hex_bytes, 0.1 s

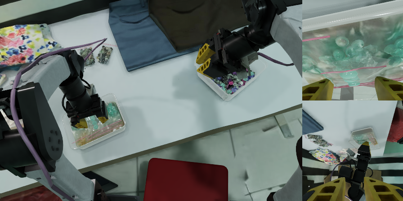R 61 515 335, -73 68 1, 1 2 -100, 22. L -265 686 264, 7 96 -28, 97 0 25, 48. Camera 745, -11 90 43, 99 12 0

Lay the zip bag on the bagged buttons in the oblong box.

800800800800800800C6480080080080080080088C
